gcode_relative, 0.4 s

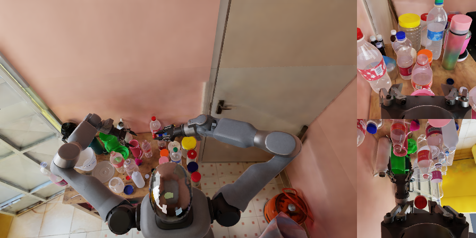R 403 74 429, 15 88 -46, -98 18 3, 28. L 511 233 200, -13 -70 -70, -98 21 -2, 79. Camera -157 -23 1407, 56 -3 -83, -9 -100 -2

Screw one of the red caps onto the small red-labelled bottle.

T1 G91 G1 X0.6 Y-0.4 Z1.1 A-2.4 B-2.2 C-0.2 S12.4
T2 G91 G1 X0.6 Y-4.6 Z-9.6 A0.2 B0.4 C0.2 S79.7
